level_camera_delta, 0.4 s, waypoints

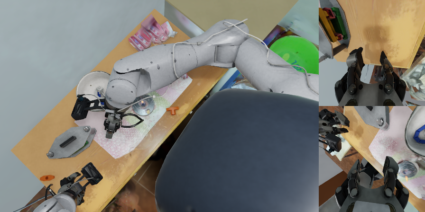R -163 836 96, -30 86 -40, 7 44 89, 68. L -293 937 -96, -6 96 29, 60 27 -76, 45. Camera 1087, 0 98 20, 100 0 0

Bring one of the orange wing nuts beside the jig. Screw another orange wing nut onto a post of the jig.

R590504543487542465501 L427496511480534501500
